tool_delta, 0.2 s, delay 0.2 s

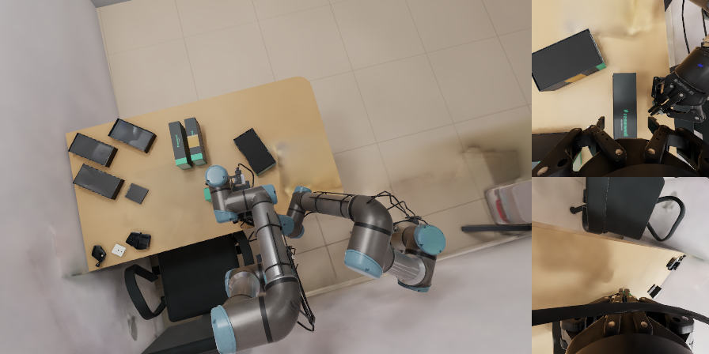R -148 1391 96, -76 61 22, -63 -61 -47, 6. L -162 1320 185, 0 100 -2, 17 -2 -99, 87. Camera 1441, 0 98 18, 100 0 0

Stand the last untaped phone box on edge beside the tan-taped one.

R501501500500500500499 L499498500502500500501
